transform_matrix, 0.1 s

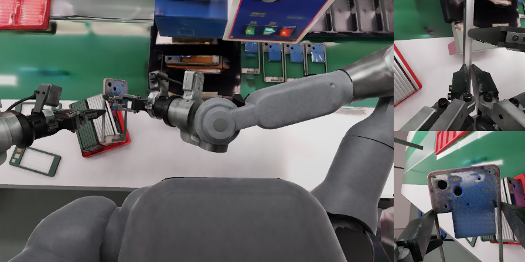R 303 233 260, 29 85 -45, 23 -51 -82, 76. L 260 261 281, 40 -51 -76, -20 -86 47, 6. Camera 110 24 880, 18 0 -98, 2 -100 0
right matrix: 0.929 0.233 0.288 0.303 -0.133 -0.515 0.847 0.233 0.346 -0.825 -0.447 0.260; gripper: 0.076
left matrix: 0.892 -0.205 0.403 0.260 0.036 -0.857 -0.515 0.261 0.450 0.473 -0.757 0.281; gripper: 0.006

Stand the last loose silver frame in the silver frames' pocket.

right matrix: 0.929 0.235 0.287 0.303 -0.132 -0.514 0.848 0.233 0.346 -0.825 -0.446 0.260; gripper: 0.066
left matrix: 0.892 -0.206 0.403 0.260 0.035 -0.857 -0.514 0.261 0.452 0.472 -0.757 0.281; gripper: 0.000
